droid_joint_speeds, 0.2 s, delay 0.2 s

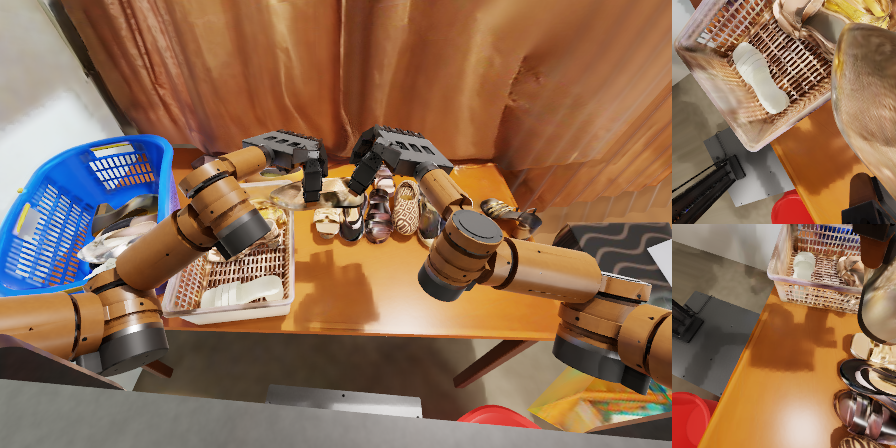R joints 143 -98 30 75 -36 -73 -84, 608 -12 337, -13 52 -84, -91 27 31, 100, tips -95 -62 159, -139 -166 150, -115 -188 148, -37 -90 43, -19 -109 35. L joints 43 107 -59 -79 30 68 -44, 621 111 284, -29 -18 -94, 90 27 -33, 42, tips -86 60 158, -114 135 142, -84 145 139, -37 90 43, -18 109 35. Torso joints 609. Base. Head 4 50. Camera 95 3 797, 64 6 -77, 8 -100 -1

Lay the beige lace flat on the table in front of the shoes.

[0.07, -0.07, -0.29, -0.41, 0.00, 0.09, 0.39, 0.34, 0.000, 0.000, 0.000, 0.000, 0.000, 0.000, 0.000, 0.000, 0.000, 0.000, 0.000, 0.000, 0.000, 0.000, 0.000, 0.00, 0.00, 0.00, 0.00, 0.00, 0.00, 0.00, 0.74, 0.000, 0.000, 0.000, 0.000, 0.000, 0.000, 0.000, 0.000, 0.000, 0.000, 0.000, 0.000, 0.000, 0.000, 0.000, 0.000, 0.000, 0.000, 0.00, 0.00, 0.00]
